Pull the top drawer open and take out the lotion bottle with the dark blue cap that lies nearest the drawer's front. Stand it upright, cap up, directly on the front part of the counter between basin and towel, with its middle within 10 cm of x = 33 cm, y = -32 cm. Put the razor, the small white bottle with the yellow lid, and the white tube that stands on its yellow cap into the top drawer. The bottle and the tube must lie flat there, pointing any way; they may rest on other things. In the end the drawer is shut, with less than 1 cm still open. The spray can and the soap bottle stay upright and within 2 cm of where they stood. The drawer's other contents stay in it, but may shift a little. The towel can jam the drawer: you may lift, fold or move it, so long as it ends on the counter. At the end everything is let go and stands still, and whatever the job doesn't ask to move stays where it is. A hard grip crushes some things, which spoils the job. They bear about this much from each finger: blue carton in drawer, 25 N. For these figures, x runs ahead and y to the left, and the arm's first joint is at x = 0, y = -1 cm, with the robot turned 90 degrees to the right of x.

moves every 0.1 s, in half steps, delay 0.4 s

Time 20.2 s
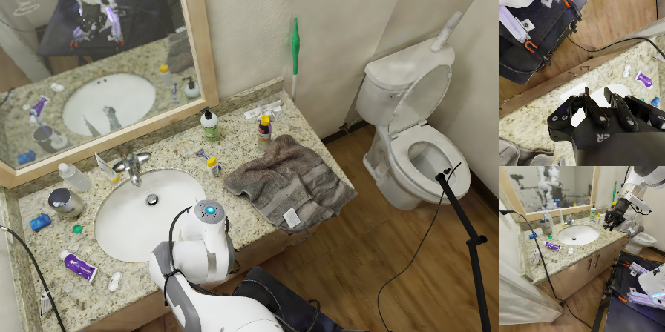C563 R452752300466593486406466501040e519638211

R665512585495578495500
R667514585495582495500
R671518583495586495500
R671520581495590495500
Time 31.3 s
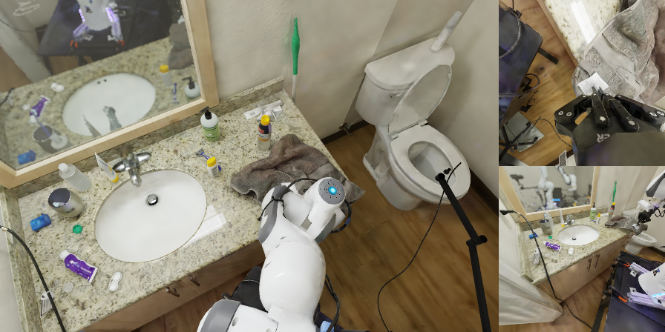C563 R546766344494598518504482598009e508638243

R490492487
R493494493
R498496496
hold
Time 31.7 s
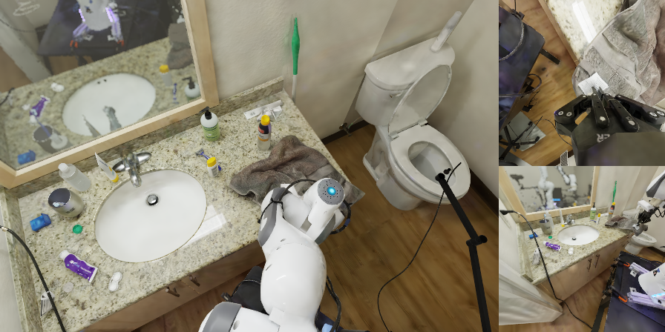C563 R545767342494598517504483599009e509638242

R504502502
R504504502
R506504501
R506504501
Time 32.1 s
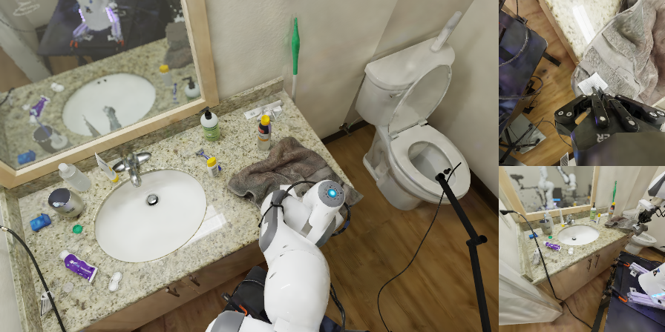C563 R544765341492598517505483598009e510638239

R506504501
R504504502
R504504504
R504504504
R504504504
R504502504
R502500504
R503498506
R503498506
R503496506
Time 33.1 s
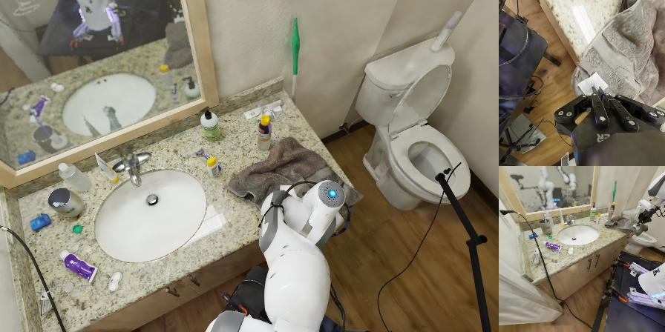C563 R544766340492598517505484599009e510638239

R503498506
R500498504
hold
hold
hold
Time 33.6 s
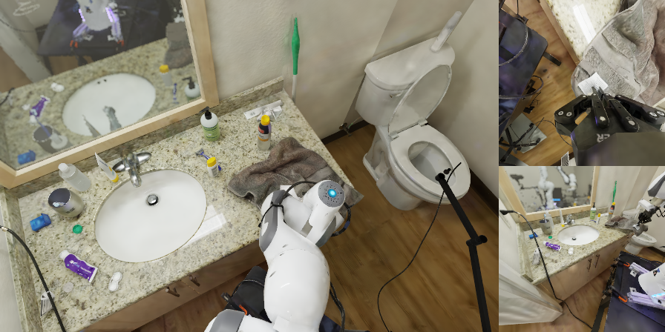C563 R544766341493598517505484599009e510638239

hold
R522498499500490498491
R544498499502478498491
R582496498504462496491
R610494497503450494491
R630494507503438492491
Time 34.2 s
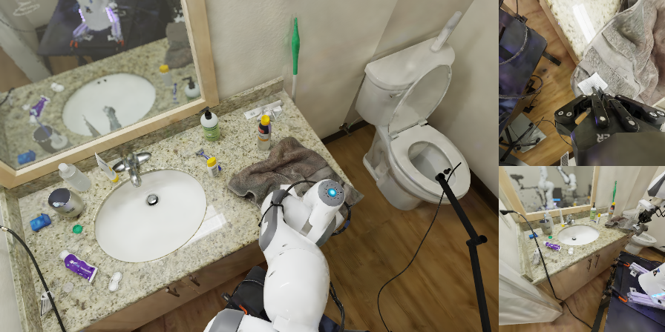C563 R545766341493598517504484599009e510638240

R635496520503430490491
R632500545505424489491
R626504564507422489491
R611510590507420491491
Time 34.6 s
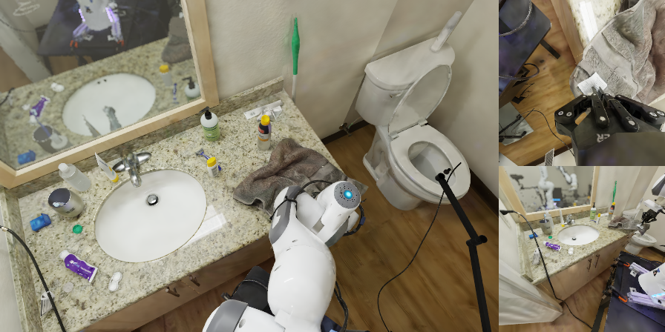C563 R553765341493598518490481598009e510638242

R599514607507420491491
R581514627507420493491
R569514639507422495491
R552514647506426497491
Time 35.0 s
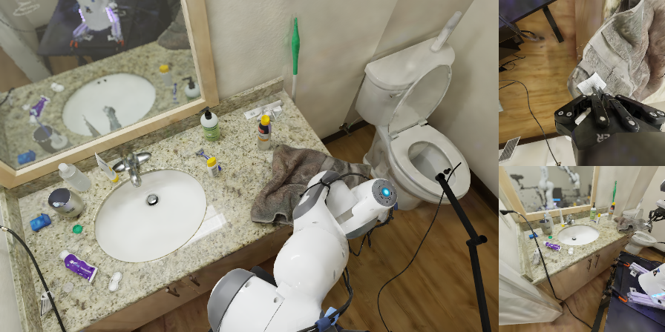C563 R575763345490597520451478584009e511643255

R540512650504430500491
R529514640502440500491
R523516628502448500491
R520530598498460504491
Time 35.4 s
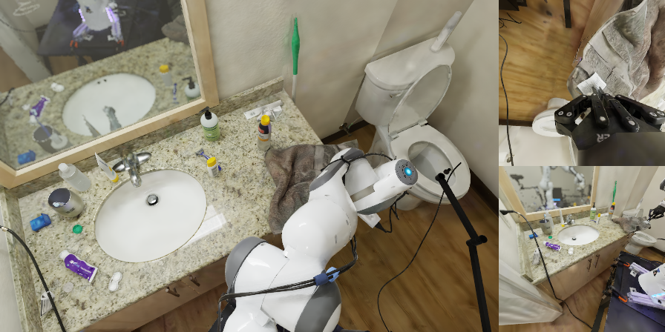C563 R587764361485597520422476558009e516654271

R517540573497472506491
R516550547493484507491
R514554531493492509491
R511548521493496507491
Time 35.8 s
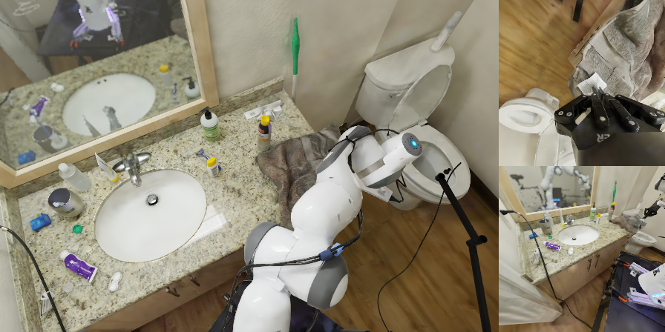C563 R589766379479596516409475532009e525668283

R508542515493498507491
R507524511494500503491
R503522510
R501518508
